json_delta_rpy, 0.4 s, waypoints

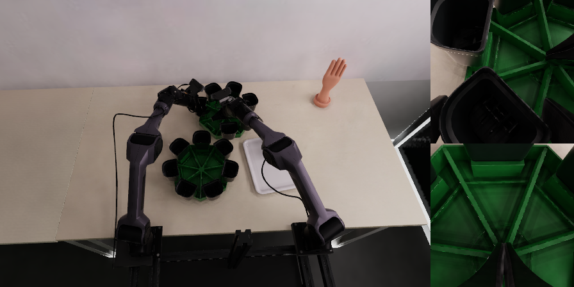R 553 -6 39, 50 16 -85, 45 -89 9, 0. L 571 102 79, 39 -52 -76, -80 -60 0, 89. Camera -178 41 1010, 50 0 -86, -1 -100 -1

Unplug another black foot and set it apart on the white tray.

{"right": {"position": {"x": -5.1, "y": -6.1, "z": -15.7}, "rotation": {"roll": -1.1, "pitch": 2.2, "yaw": -0.2}}, "left": {"position": {"x": 0.0, "y": 0.5, "z": -1.7}, "rotation": {"roll": 0.1, "pitch": 0.0, "yaw": 0.2}, "grip": 0.63}}
